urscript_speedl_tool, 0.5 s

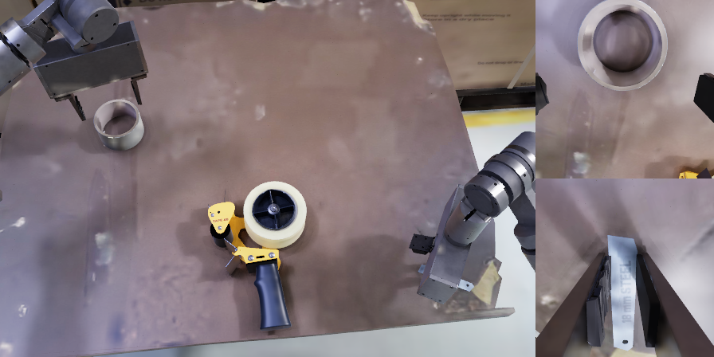R 285 1025 345, 0 100 0, 39 0 92, 16. L -282 921 617, 1 100 -1, 95 -1 32, 95. Camera 1038, 0 89 45, 100 0 0

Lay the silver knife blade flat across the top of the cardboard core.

speedl(in_tool([0.074, 0.028, -0.097, 0.00, 0.00, 0.38]), a=5) # right
rq_move(230) # right
speedl(in_tool([-0.122, 0.139, -0.042, -0.12, 0.26, 0.38]), a=5) # left
rq_move(65) # left
